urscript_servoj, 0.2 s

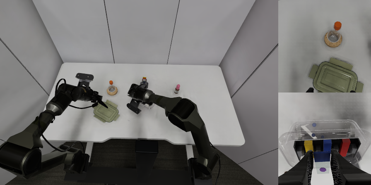R joints 52 125 -93 -29 62 -83, 348 -18 78, 37 -21 -91, 53 85 3, 21. L joints -11 64 -48 2 46 -2, 280 243 208, 49 -10 -86, -20 -98 0, 41. Camera -162 -14 910, 56 3 -83, 5 -100 0
servoj([0.9128, 2.1764, -1.6295, -0.5049, 1.0854, -1.4408]) # right
rq_move(202) # right
servoj([-0.1928, 1.1222, -0.8458, 0.0398, 0.8035, -0.0424]) # left
rq_move(149) # left

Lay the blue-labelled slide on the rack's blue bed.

servoj([0.9081, 2.1728, -1.6442, -0.5231, 1.0650, -1.4284]) # right
rq_move(231) # right
rq_move(152) # left
